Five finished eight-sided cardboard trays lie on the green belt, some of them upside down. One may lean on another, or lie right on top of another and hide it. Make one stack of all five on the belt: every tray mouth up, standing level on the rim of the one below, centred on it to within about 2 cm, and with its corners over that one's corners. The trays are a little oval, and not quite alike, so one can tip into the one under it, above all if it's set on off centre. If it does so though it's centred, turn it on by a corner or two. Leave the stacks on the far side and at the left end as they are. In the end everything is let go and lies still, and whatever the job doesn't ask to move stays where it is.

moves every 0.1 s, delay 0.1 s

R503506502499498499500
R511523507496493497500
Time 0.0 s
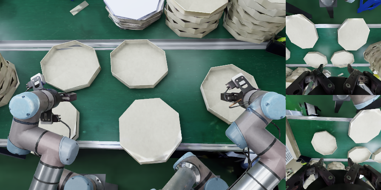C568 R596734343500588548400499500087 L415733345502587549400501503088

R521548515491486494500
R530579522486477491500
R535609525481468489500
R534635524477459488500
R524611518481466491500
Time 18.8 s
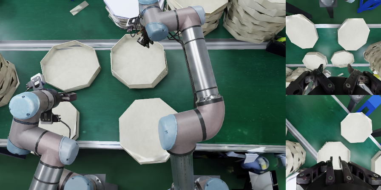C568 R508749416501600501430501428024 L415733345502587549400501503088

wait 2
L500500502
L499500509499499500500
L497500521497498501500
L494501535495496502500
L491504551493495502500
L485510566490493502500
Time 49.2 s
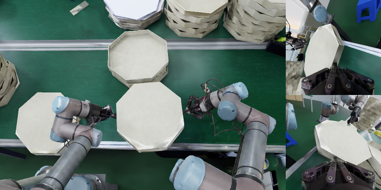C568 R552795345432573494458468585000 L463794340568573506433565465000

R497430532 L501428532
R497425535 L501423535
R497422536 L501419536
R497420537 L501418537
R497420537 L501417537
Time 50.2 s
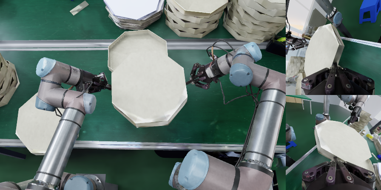C568 R551750366432573494458468585000 L462749362568573507433565465000

R497477511 L501475510
R497488505 L501487505
R498494502 L501493502
R498497501 L502496501
R498498501 L502497501
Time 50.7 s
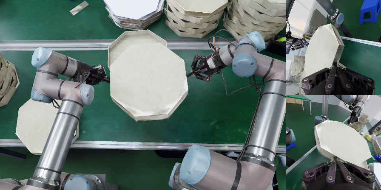C568 R550742370432573494458468585000 L462742365568573507433565465000

R498499501 L502497501
R498499500 L502498500
R498499500 L502498500
L501498500
R498499500516483502500 L501498500516518500500
R498499500533466503500 L501498500532535501500
R498499500548449503500 L502498500547551502500
R499500500558439504500 L502498500557562502500
R499500500563433504500 L502498500563567502500
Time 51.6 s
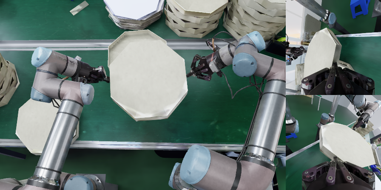C568 R550742370432573494442451565000 L462741365568573507427568496000

R499500500566430504500 L501499500566570503500
R499500500568427504500 L501499500568573503500
R499500500571425504500 L501499500571575503500
R499500500573422504500 L501499500573578504500
R499499500576420504500 L501499500575580504500
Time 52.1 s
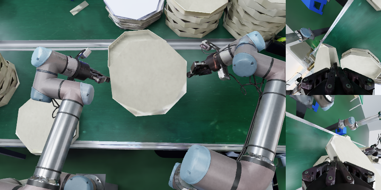C568 R550742370432573494429432482000 L462741365568573506448542575000

R498499500578418504500 L502499499577583504500
R498499500580415505500 L502498499579585504500
R498499499582413505500 L502498499582588504500
R498499499584410505500 L502499499584590504500
R498499499587408505500 L502499499586592504500
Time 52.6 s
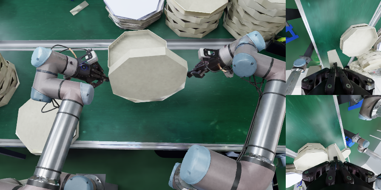C568 R550742370432573495468464412000 L462741365568573506508484598000

R498499499589405505500 L502499499588595504500
R498499499592403505500 L502499499591597504500
R498499500594401505500 L502499499593599504500
R498499499596398505500 L503498499595602504500
R498499499599396505500 L503498499598604504500
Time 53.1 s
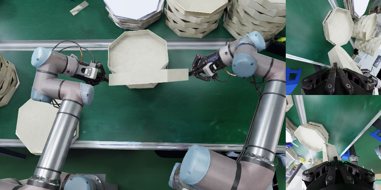C568 R550742370432573494531522408000 L462741365568573505562439549000

R498499500601393505500 L502498499600607504500
R499499500603391506500 L502498500602609504500
R498503505589406505500 L500501505588594504500
R497506509575421504500 L499505510574579503500
R496509514561436503500 L498508515560565502500
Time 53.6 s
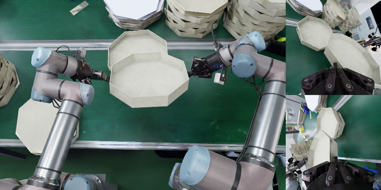C568 R550742370432573494571565472000 L462741365568573505569438463000

R494512518547450503500 L496511519547550502500
R494514521533465502500 L496512522533536501500
R493514522519480501500 L496512523521522500500
R493513522510490501500 L496512523511512500500
R494510517505495501500 L498508517505506499500
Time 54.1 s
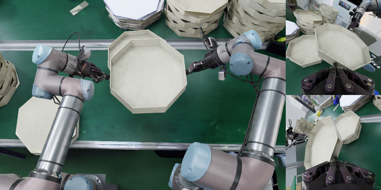C568 R549745375432573494567566535000 L460745370568573505542467415000

R494509516502498501500 L498508517502503499500
R495510516 L498508517
R495510518 L498509519
R495511519 L498510520
R495512520 L498510521
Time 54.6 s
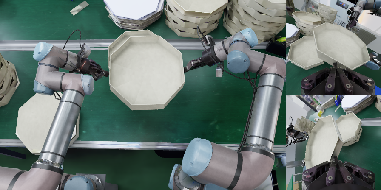C568 R548749380432573495566565538000 L459748375568573505539470413000

R494512520 L498511521
R494512520 L498511521
R494512520 L498511521
R494512521 L498511521
R494513521 L498511521
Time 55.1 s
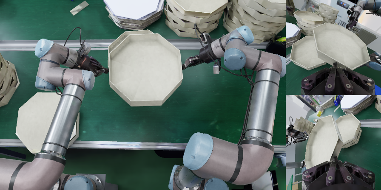C568 R546752386432573495566565538000 L458752381568573505539470413000

R494513521 L498511521
R494513521 L498511521
R494512521 L499511522
R494512520 L499511522500501499500
R494512520 L499511522
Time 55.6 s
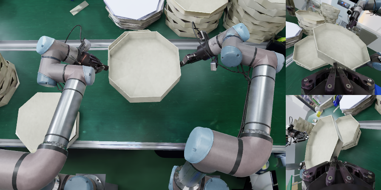C568 R545756392432573495566565538000 L456756388568573505539470413000

R494512520 L498511521
R494513521500501500500 L498511521
R494513521 L498511521
R494513521 L498511521
R494513521 L498511522
